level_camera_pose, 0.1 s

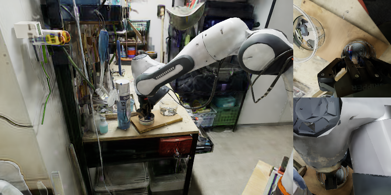R 9 525 817, 11 99 12, -56 16 -81, 24. Camera 561, 0 44 90, 100 -1 0
R502631454511599512444516419024

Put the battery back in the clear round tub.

R502632454502600503443504418024
